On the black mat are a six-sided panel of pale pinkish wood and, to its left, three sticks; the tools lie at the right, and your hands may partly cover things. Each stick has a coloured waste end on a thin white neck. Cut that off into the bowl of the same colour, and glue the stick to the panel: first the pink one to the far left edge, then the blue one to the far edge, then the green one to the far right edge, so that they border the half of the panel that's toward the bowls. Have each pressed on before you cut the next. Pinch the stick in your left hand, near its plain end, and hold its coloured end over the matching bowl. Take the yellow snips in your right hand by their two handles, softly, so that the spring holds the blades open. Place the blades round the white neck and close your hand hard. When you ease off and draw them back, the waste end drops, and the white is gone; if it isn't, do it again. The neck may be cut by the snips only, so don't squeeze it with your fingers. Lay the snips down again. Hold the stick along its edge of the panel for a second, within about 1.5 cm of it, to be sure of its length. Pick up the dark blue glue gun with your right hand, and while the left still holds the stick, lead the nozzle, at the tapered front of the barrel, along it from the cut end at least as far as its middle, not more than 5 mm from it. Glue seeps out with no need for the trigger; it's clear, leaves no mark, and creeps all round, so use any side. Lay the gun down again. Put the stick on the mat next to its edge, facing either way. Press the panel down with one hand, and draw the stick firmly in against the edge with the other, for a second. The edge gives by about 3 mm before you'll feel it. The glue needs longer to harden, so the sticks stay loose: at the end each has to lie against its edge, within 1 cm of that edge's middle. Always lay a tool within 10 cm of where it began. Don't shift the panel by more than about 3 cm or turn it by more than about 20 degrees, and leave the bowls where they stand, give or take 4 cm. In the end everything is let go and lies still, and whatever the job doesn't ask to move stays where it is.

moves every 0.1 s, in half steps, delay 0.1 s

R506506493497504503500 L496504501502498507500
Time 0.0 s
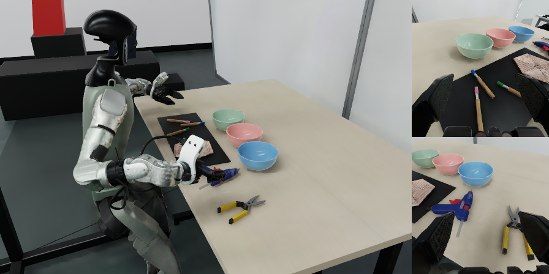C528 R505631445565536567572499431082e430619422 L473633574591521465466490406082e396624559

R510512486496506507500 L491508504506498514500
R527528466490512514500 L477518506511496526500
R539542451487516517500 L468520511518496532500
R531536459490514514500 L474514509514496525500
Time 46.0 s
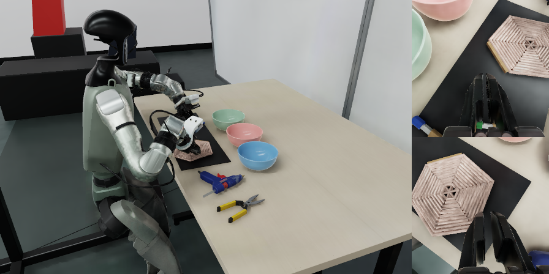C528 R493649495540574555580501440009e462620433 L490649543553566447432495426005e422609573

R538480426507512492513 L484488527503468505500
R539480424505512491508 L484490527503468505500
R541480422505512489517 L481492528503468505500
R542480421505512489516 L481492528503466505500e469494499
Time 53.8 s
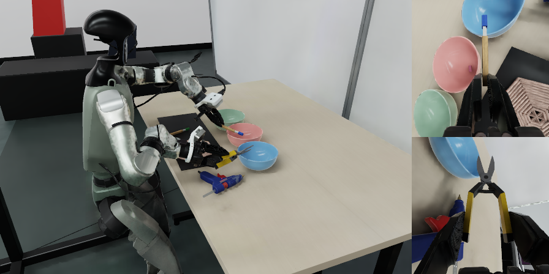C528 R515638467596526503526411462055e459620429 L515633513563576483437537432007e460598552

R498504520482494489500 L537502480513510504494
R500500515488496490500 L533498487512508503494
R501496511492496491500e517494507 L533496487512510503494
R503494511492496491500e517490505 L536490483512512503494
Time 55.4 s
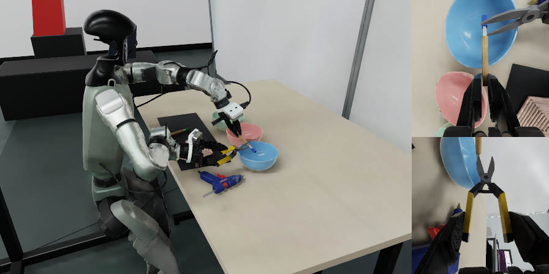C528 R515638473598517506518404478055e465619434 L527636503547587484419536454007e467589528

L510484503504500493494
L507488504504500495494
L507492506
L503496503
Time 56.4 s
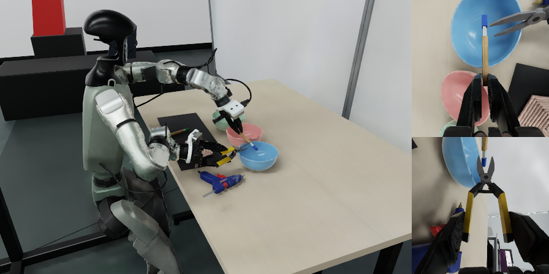C528 R515638473598518505518404478055e466619434 L528635504549586485420538455007e467588528

R522504517
R521508521
R518504518
R518504516
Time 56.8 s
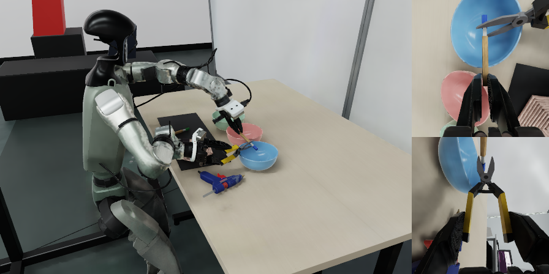C528 R519638475599516505517404478055e468619436 L528635504549586485420538455007e467588528

R513504512
R509504511
R504502507
R503502505e508492502
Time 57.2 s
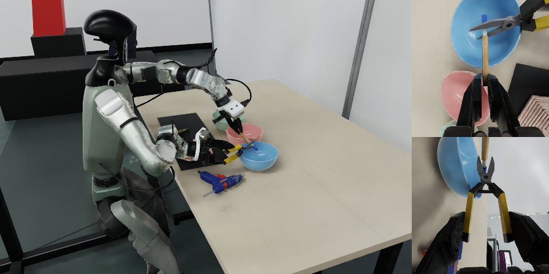C528 R521638476598517505517404479055e469619438 L528635503549586485420538455007e467588528

R501500504502500501467e508492500
R499502502502500501467
R499502502502500501478
R500502500500500500486
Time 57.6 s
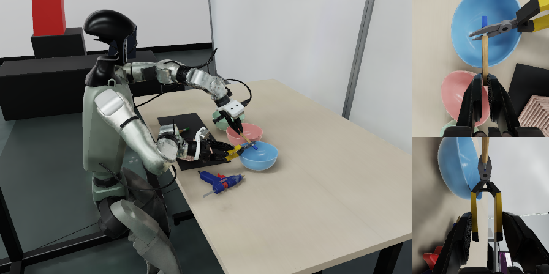C528 R521638477598517506518404478037e470618438 L528634504549586485420539455007e467588528

R501502498498500501486
R501500498498500501486
hold
hold
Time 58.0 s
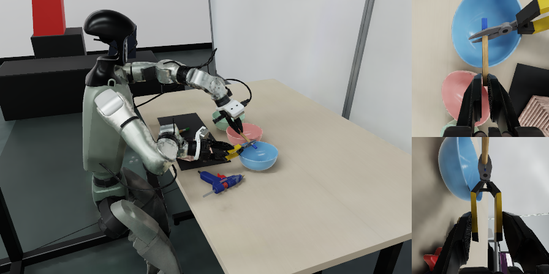C528 R521638478598517506518404477037e471618438 L529634504550586485420539455007e467588528

R501502498500500500517
R501500498500500500517
R500500500500500500512
R499498504
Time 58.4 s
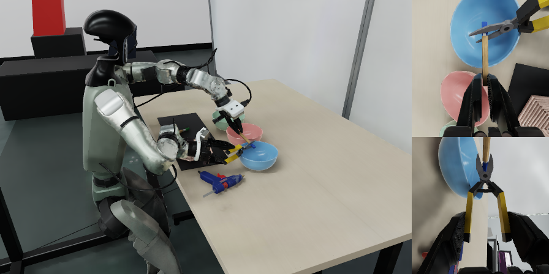C528 R521639477598518505518404479053e471617438 L528635503549586485419538455007e467588528

R499498504
R499498504
R499498504
R494500498
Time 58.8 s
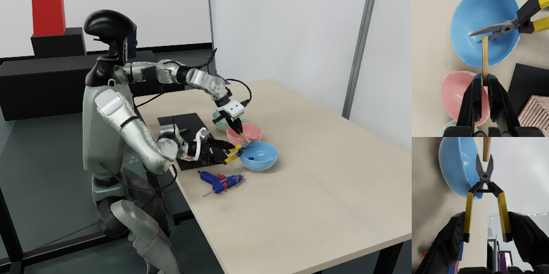C528 R521639477598518505518404479054e470617438 L528635503549586485419538455007e467588528

R490500493
R482500484
R479498479
R481498480
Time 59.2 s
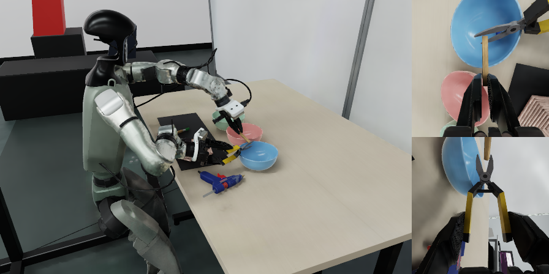C528 R519639476598518506519404478054e469618437 L528635503549586485419538455007e467588528

R484498483
R486498485
R489498488
R489498488
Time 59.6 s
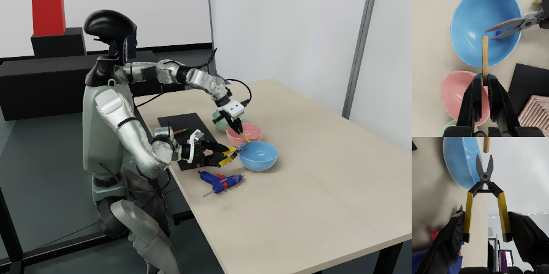C528 R516639473598518506519404478054e467617434 L528635503549586485419538455007e467588528

R489500486
R489500488
R493500494
R497500497
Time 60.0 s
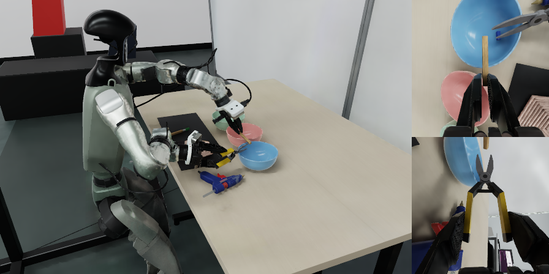C528 R514639472598518506519404478054e466617433 L528635503549586485419538455007e467588528

R497500497
R497500497
R499502498
R499502498
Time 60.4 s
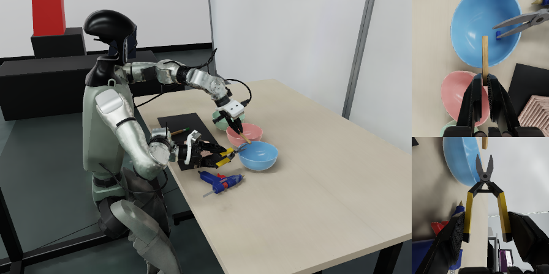C528 R514639472598517506518404478054e466617433 L528635503549586485419538455007e467588528

hold
R504500493506506502500
R509498490512512503500
R518496474522522509500
R523492463530528513500
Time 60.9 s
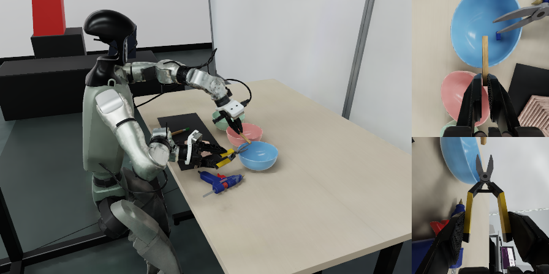C528 R515639470598519502519405474054e465618432 L528635503549586485419538455007e467588528

R525492451535530516500 L495498503
R523494448537528517500 L490496507
R519496447538526519500 L475496516498502501494
R516496451540524520500 L461496520495506503494
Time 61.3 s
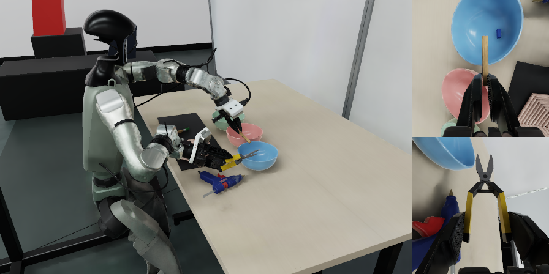C528 R518638462595528489520414453054e462617430 L527634505550586486420539455007e466587531

R513498450541520522500 L452500521490514505494
R510500451543516523500 L447506516487518509494
R510500451546510522500 L450510515483522508494
R509500455548506522500 L451510511481524507494
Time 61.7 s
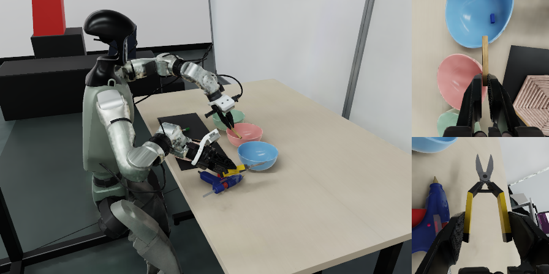C528 R519639452589544486524430433054e458612424 L521634512547586480417535457007e464586543

R510498457546502520500 L453514511481524507494
R511496462549498518500 L455514510483524508494
R511500462547492518500 L457520512483524508494
R514498460546488515500 L460524517484522506494
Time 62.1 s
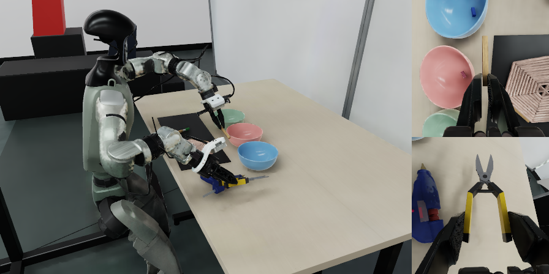C528 R518642444581559494531450419054e450605418 L513636515540586468411527463007e459587553

R513500462542482512500 L463530519484522504494
R511504462543478510500 L468530516484522504494
R508514465541474510500 L473536513484524504494
R503522468538474511500 L477538514484524506494
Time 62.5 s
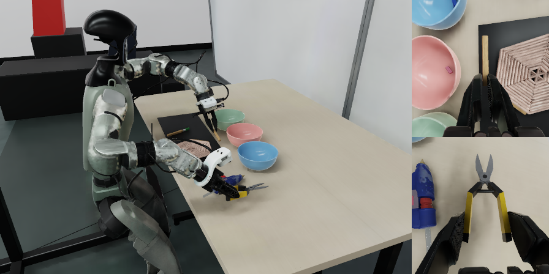C528 R518646437573567517542477412054e444601416 L507641520532584456407521471007e454591561

R495536474530476511500 L486542513484522504494
R490544478522480509500 L492544512484520504494
R489538486513486506500 L498536506487516502494
R490526491505492504500 L500524500489514501494
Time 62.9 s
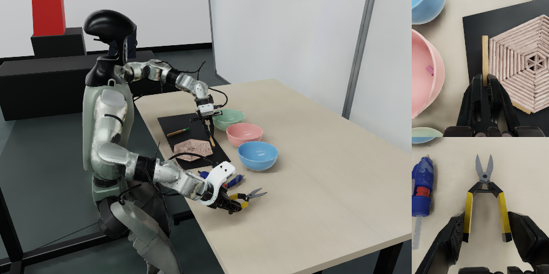C528 R519651433566564539554497416054e445606417 L504649522523580445403514481007e452597562

R495518496 L501518498494508500494
R498514499 L499518498498504501494
R500512500 L499516496
R500508500 L497514495
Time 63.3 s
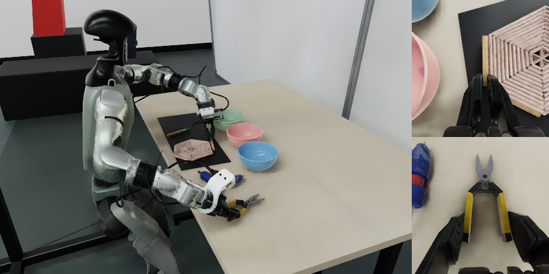C528 R518657432564565542556499417054e446608418 L504653523519579441402513485007e453601561

R500504500502498501520 L497510495
R498502499502500501520 L495506496
R496500499501500502511 L495504496
L495502494
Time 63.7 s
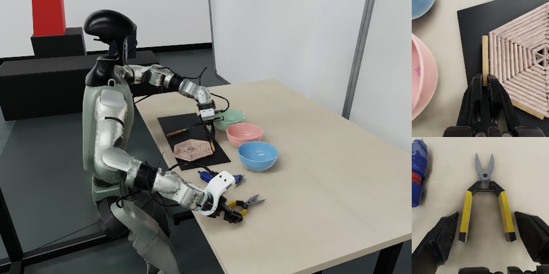C528 R518658432564564542556499417072e446609418 L504654523519579441402513485007e453602560

L497502497
L497502497
hold
R499486502
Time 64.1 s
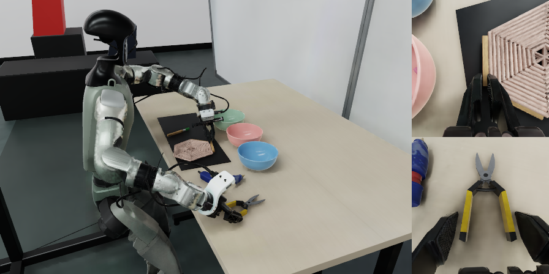C528 R518658432564565542556499417073e446609418 L504655523519579441402513485007e453602560

R499474504
R498454527499500502500
R501442548499500502500
R503448549
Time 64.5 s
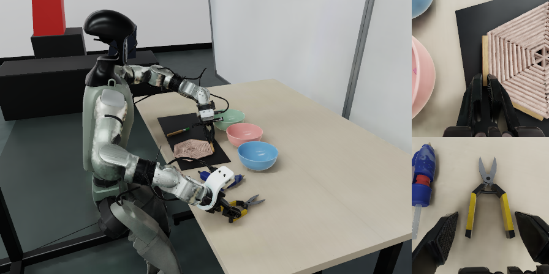C528 R517653433562567542557499418073e446606417 L504655522519578441402513486007e453602560

R502460559498504506494
R499468566495506511494
R498474564495504511500
R497484566495504511492
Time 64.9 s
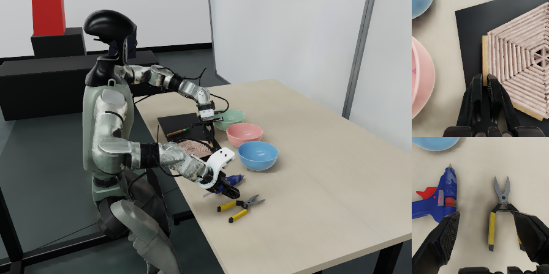C528 R517646444559570540557499418068e448601416 L504655522519578441402513486007e453602560

R499494562494504513492
R497498562492502514495
R492508533492502512500
R495514526494504513492
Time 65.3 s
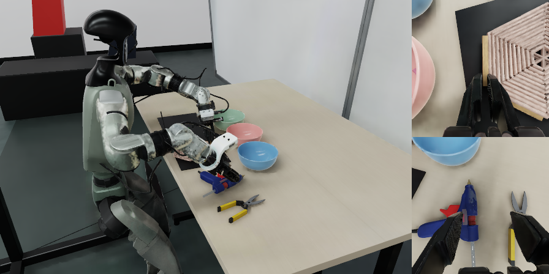C528 R517643455556574538556500417061e454601419 L504655522519578441402513486007e453602560

R501514525495504511492
R506510531495504509495
R501514519495504511500
R501512517495502509500
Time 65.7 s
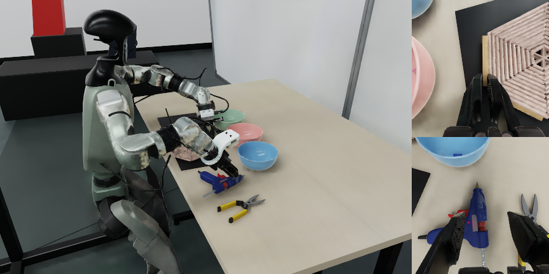C528 R518644460552578535556500417053e459602421 L504655522519578441402513486007e453602560

R502508513496502505500
R506506514496502505500
R508506515496502505500
R510506515496502507500
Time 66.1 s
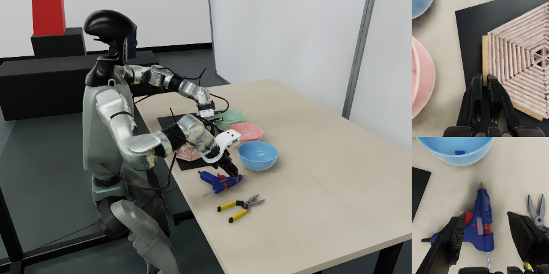C528 R518645463549581533555500417053e462603423 L504655522519578441402513486007e453602560

R504508507496502505500
R503504503
hold
R503498503
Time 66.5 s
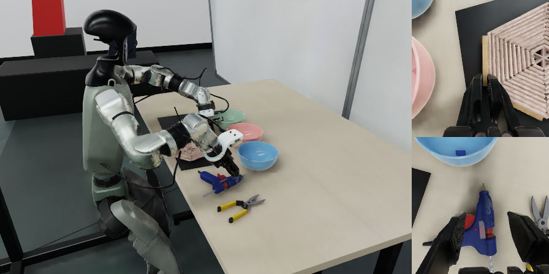C528 R519646464547583532555501417053e465604425 L504655522519578441402513486007e453602560

R505496506
R505496506
R503496503
hold
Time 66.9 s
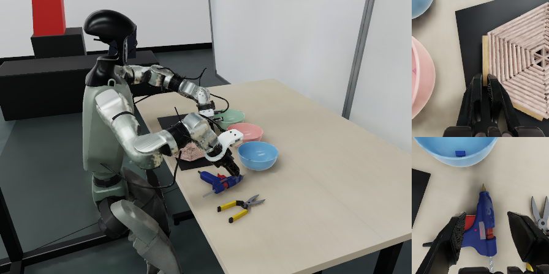C528 R519646464547583531555500416053e465604426 L504655522519578441402513486007e453602560

hold
R514514510
R526532518
R528548519
R524556511
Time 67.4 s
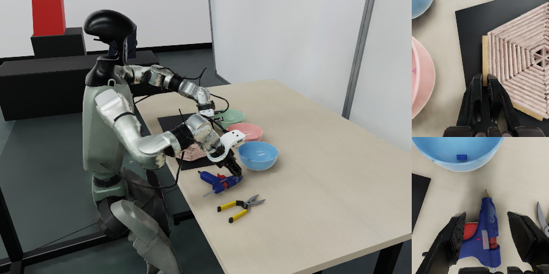C528 R521648466547582532555501416053e467606427 L504655522519578441402513486007e453602560

R515546506
R510532503
R504514501
R501504502
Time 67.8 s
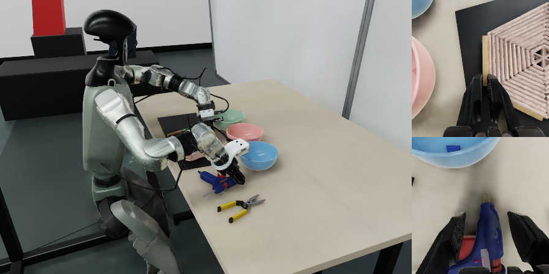C528 R524656468547583531554501416053e469610430 L504655522519578441402513486007e453602560

R498502501502500501460
R498502501502500501460
R497502503502498501460
R499500502500498500471
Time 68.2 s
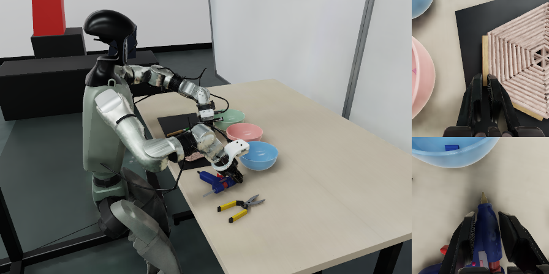C528 R524657468548583531554500416029e469610431 L504655522519578441402513486007e453602560

R497500503502498501471
R498500501502500501471
R497486503 L501488498
R494472505 L501476498
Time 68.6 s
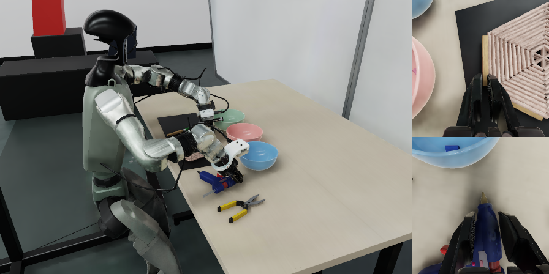C528 R524656468548582531554501416029e469610430 L504655522519578441402513486007e453602560

R475442520504500495490 L508444486499494504494
R463414533508504488490 L516418475497486510494
R451418553515504484490 L515422469497480518494
R447438560517506484490 L510442472496474522494
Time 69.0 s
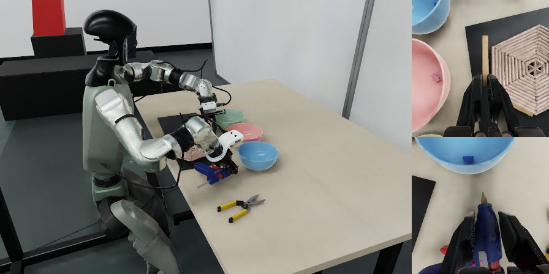C528 R520650470549581532553502415029e467609429 L506647520519579442402512484007e454597560

R452454559518506482490 L508456473496474522494
R454462564518506480490 L506468479497478518494
R456472564516508480490e484550520 L506478485498482514494
R459478563517506484490e486552527 L507484492499484512494
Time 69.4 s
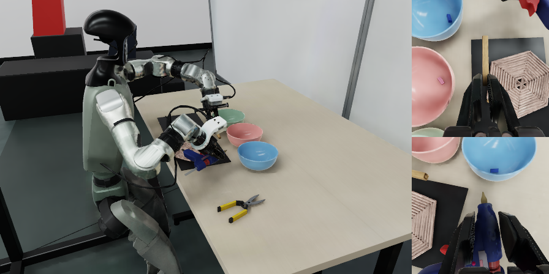C528 R511642480557573538551505414030e463614428 L507638515518581443404501471007e457591557

R471486542510504488490 L506488495498490508494
R482494532507506490490 L503492497499494504494
R487500532507506490490 L502496499
R488502534509506490490 L502496499
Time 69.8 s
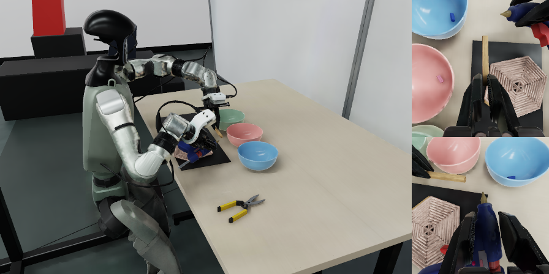C528 R505639491563564544550510414030e461622433 L508636515517581445407496465007e459590555

R493500525505504491490 L501494496
R493500523504504493490 L502494499
R492502519502504492490 L501496498
R494500513
